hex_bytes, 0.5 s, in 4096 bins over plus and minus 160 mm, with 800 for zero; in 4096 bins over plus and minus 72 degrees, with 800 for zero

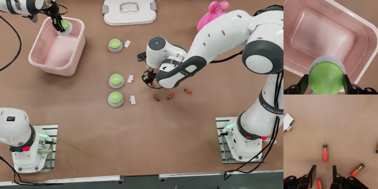R 59 1135 551, 0 100 0, 92 0 39, 31. L -418 963 794, 7 100 6, -27 -4 96, 66. Camera 1195, -1 92 39, 100 1 0

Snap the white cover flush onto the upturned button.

8028047E8800800800A0B8367C9D2280180A80DAC6
